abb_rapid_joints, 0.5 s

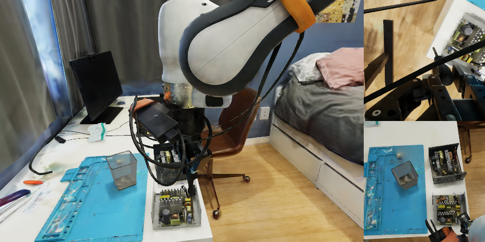R joints 34 -13 6 -142 -1 128 125, 344 282 239, -1 -2 -100, 100 9 -1, 21. Camera -1 456 535, 83 -38 -40, -43 -90 -2
MoveAbsJ [33.8,-12.7,6.1,-141.8,-0.9,128.3,125.4], vmax, fine, tool0;
g_MoveTo 20.5;

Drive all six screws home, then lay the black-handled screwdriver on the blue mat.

MoveAbsJ [37.2,-13.6,3.0,-141.9,-0.5,129.2,72.0], vmax, fine, tool0;
g_MoveTo 0.3;
